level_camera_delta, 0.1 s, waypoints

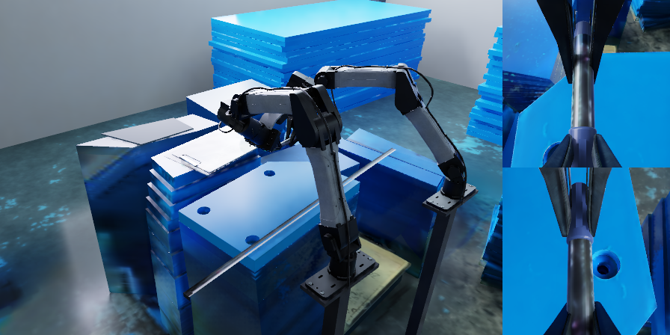R 124 595 1214, -49 69 -53, -71 2 70, 13. L 78 586 1166, 55 63 55, 72 -2 -69, 14. Camera 1401, 0 49 87, 100 0 0

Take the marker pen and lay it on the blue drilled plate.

R501497499499499500495 L500500500501499500495
